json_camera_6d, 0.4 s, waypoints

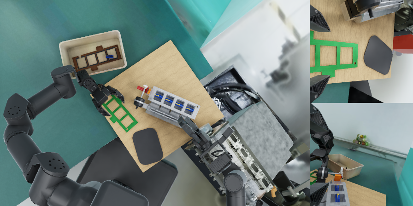R 111 56 1267, -63 -73 27, 34 5 94, 100. L -187 31 1473, 50 58 64, -74 67 -3, 89. Camera 1532, 0 -5 -100
{"right": {"position": [0.111, 0.056, 1.267], "rotation": [0.699, -0.680, -0.221, 0.343, 0.047, 0.938], "gripper": 0.100}, "left": {"position": [-0.187, 0.031, 1.473], "rotation": [0.449, 0.460, -0.766, -0.737, 0.675, -0.026], "gripper": 0.089}}

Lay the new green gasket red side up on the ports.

{"right": {"position": [0.112, 0.056, 1.267], "rotation": [0.699, -0.680, -0.221, 0.342, 0.047, 0.938], "gripper": 0.100}, "left": {"position": [-0.187, 0.037, 1.475], "rotation": [0.439, 0.464, -0.770, -0.751, 0.659, -0.031], "gripper": 0.089}}
